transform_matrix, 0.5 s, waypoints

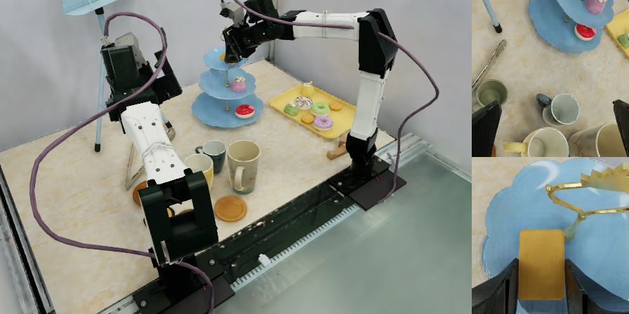R 471 -169 246, 85 22 -48, 29 -95 8, 35. L 295 160 320, 73 -62 -29, -49 -77 40, 89. Camera -439 467 797, 61 -44 -66, -59 -81 0
right matrix: 0.437 0.295 0.850 0.471 0.213 -0.952 0.221 -0.169 0.874 0.084 -0.479 0.246; gripper: 0.035
left matrix: 0.473 -0.495 0.729 0.295 0.152 -0.769 -0.621 0.160 0.868 0.404 -0.288 0.320; gripper: 0.089

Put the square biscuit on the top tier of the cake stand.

right matrix: 0.441 0.271 0.856 0.477 0.203 -0.959 0.199 -0.166 0.874 0.085 -0.478 0.234; gripper: 0.028
left matrix: 0.472 -0.496 0.729 0.295 0.151 -0.769 -0.621 0.160 0.869 0.403 -0.288 0.320
